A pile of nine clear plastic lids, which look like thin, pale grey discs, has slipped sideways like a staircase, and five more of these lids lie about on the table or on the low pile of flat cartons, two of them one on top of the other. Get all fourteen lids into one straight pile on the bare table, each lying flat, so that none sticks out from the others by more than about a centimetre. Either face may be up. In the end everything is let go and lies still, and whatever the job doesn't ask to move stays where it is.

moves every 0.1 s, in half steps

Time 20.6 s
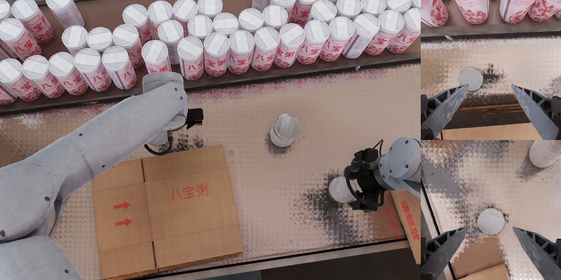C572 R584729290483599503517500599082e636632232 L474726330498598518599500510082e428634264

L403522499498484500500
L427516499498488502500
L467506501500494500500
L488504500
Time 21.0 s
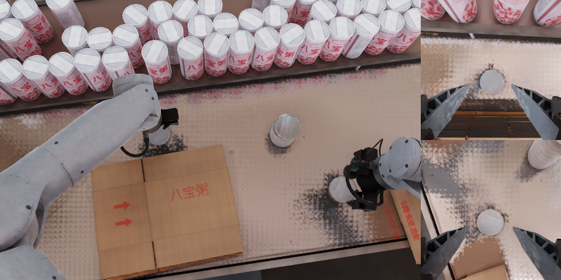C572 R584729291483599503517500599082e636634231 L462728330497599517598500517082e423634260

hold
hold
hold
R498522498
R497544495
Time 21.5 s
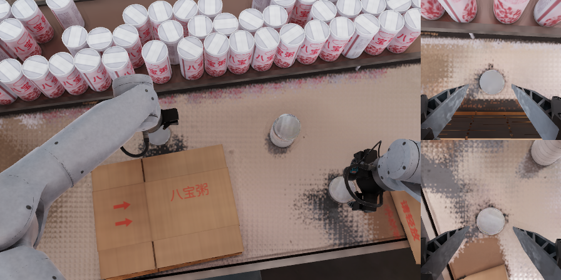C572 R584732290484599503516500599082e636637230 L462728330497599517598500517082e423635260

R490546498
R493538503
R496526501
R496518501
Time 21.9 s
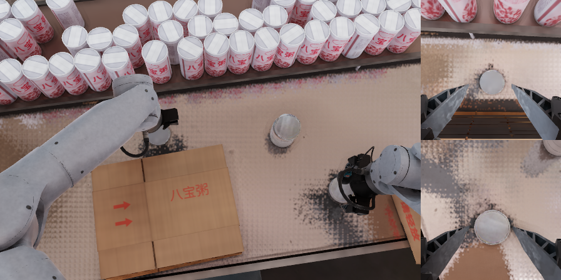C572 R584739290484599503517500599082e635646228 L462728330497599517598500517082e423635260

R498510502500500502473
R498504502500500502473
R502500502500500500486
R500500500500500500490
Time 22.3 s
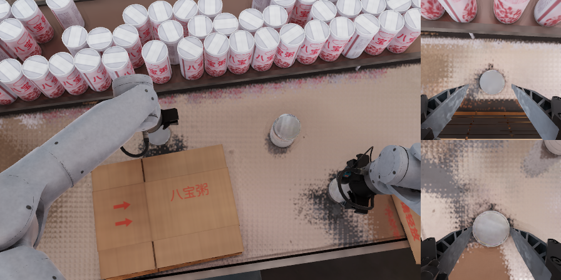C572 R583739290483598503517500599066e634647229 L462729330497599517598500517082e423635260

R502502500500500500490
R502502500500500500491
R493476509
R483450518
R455432554
R432428582
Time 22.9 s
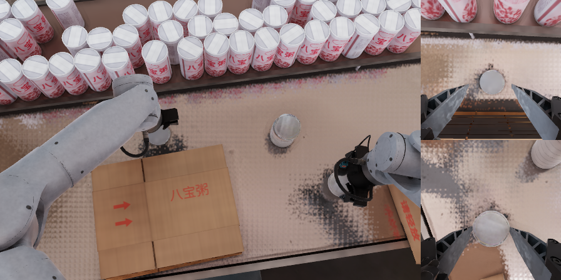C572 R579731295485599500517502599066e632650233 L462729330497599517598500517082e423635260

R409424603505500505490
R406420605505500505490
R406424605507500505490
R409428601508498503490
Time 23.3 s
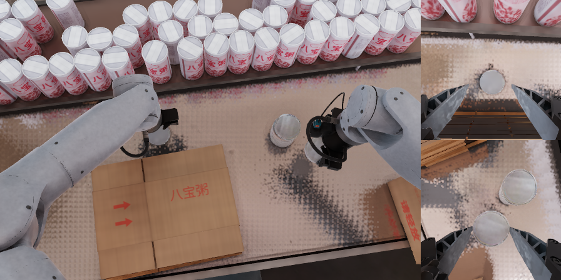C572 R562718313484599501517501598066e622659251 L462729330497599517598500517082e423635260

R432462574e455488582
R455490554
R482502523
R491498507
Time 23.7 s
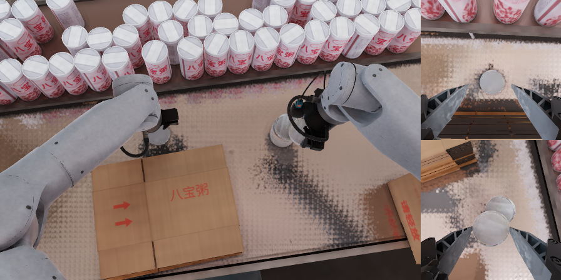C572 R554715322483599503516500599066e615659261 L462729330497599517598500517082e423635260

hold
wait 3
R483504516 L504522501
R467508531 L508544501
R461516530 L509552497
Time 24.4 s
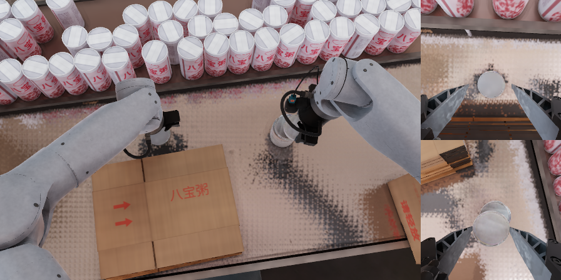C572 R551716326484599503517500599066e612659264 L463734330497598517598500517082e424637261

R466520525e475494528 L506546499
R482520513e491484519 L502532498
R499512508 L502520498
R504504503500502500518 L502510500500500500473
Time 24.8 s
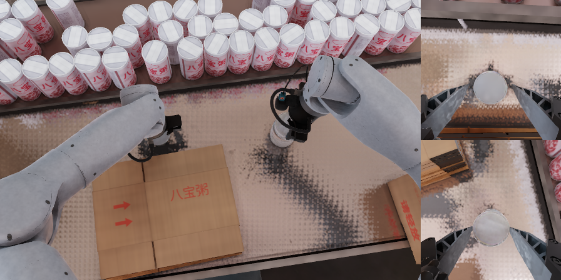C572 R547720328483599503516500599068e609658268 L463740330497599517598500517076e426640261

R504502501498502500518 L502504500500500500473
R502500500500500500512e506486503 L502502500500500500485
Re506486503 L502502498500500500491
R506498503 L502502498500500500491
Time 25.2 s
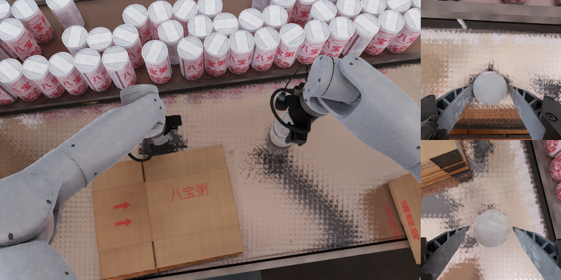C572 R547720328483599503517500599082e610657268 L463740331497598517598500517065e426640262

R504500501 L500502498500500500491
L500502498
hold
hold
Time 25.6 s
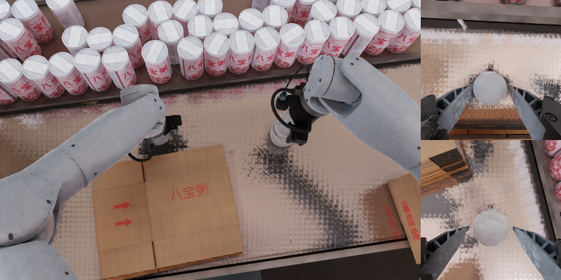C572 R547720328483598503517500599082e610657268 L463740331497598517598500518065e426640262

hold
R510474502500506500500 L504472499500506500490
R518448503500512500500 L509442497500510500490
R560438516500518500500 L548422504502518500490
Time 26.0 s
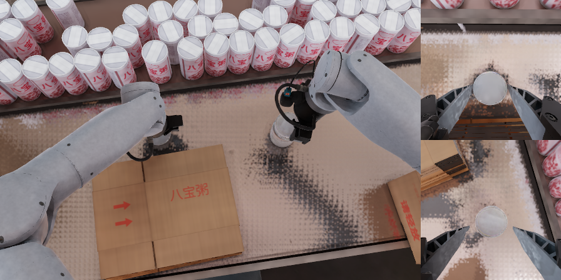C572 R551714328483599503522501598082e613653267 L465734329497599516599501512065e426637262

R599440524502522500500 L588420504502524498490
R623444528502526500500e554442466 L624438499502526498490
R625446526500526500500e550440465 L630456498502526498490
R633446529503526496500 L637464493500526498490e563504536
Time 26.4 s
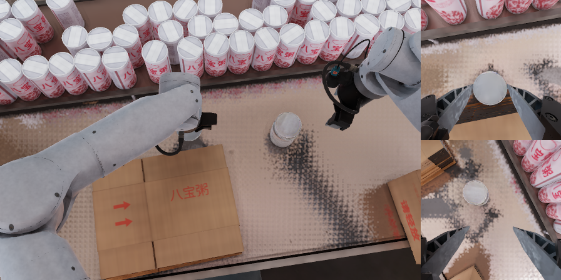C572 R573703332484598506538501592082e622644261 L489723328501599517600500494065e434633267

R627446526502526498500 L634464495502524500490e571506536
R622448523500526500500 L638466496500524498490
R620446525502526500500 L637466493500524498490
R592458521502520498500 L632464497502522498490
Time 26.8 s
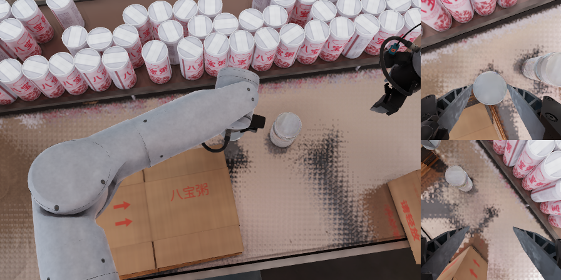C572 R597693337485599509553500585082e626638257 L516717326504599516597500477065e450633274

R567468515502514500500 L630466496502524500490
R531484507500506500500 L601472500502518500490
R512494502 L575478500502512498490
L536486504
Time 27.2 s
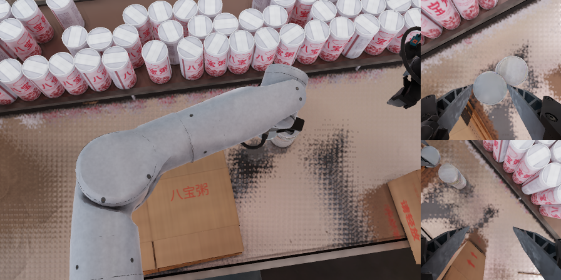C572 R603690338486599510557500582082e627635256 L534713325506599516594500466065e464633277

L512490502
L499494504
L499494504
L499494504
L499494504
L499496504
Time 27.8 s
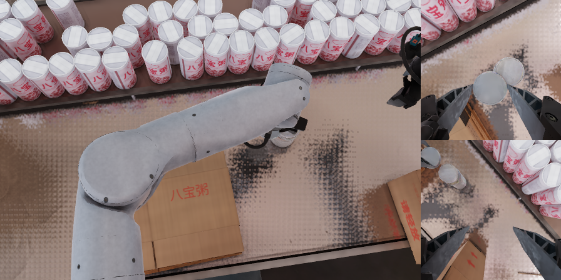C572 R603690338486599510557500582082e627635256 L535713325506598517594500466065e465632277

hold
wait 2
L519502505
L537504508
L556506507
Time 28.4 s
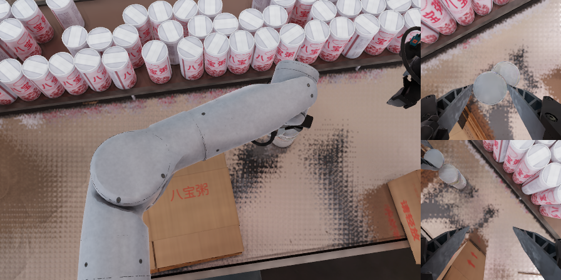C572 R603690338486599510557500582082e627635256 L539713327506598517594500466065e470633277

L562508508
L552514506
L538522504
L518522501
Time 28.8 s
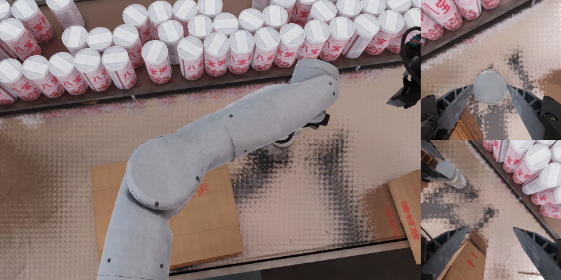C572 R603690338486599510557500582082e627635256 L548715329507598517594500466065e480635276

L505518497
L500510498498500502519
L500504498498500502519
L500502498500500500513
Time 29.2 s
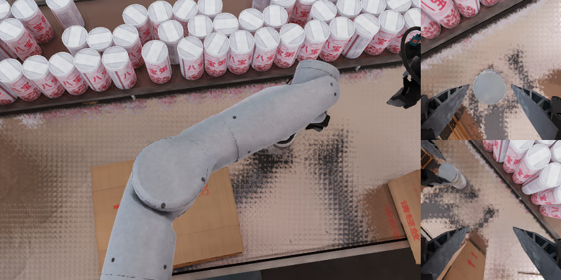C572 R603690338486599510557500582082e627635256 L549717329506599516594500466081e482636276

hold
hold
hold
hold
L485478490
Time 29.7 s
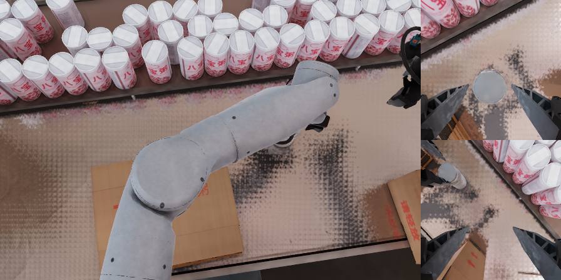C572 R603690338486599510557500582082e627635256 L548716328506599516594500466082e479635276

L473452479
L436444457
L405452436
L410466443
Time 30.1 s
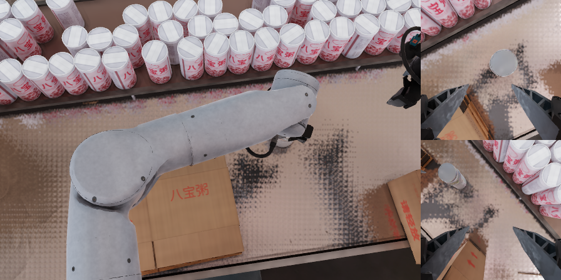C572 R603690338486599510557500582082e627635256 L534708318506599516594500466082e462630277

L436472457
L469484477
L491492494
hold
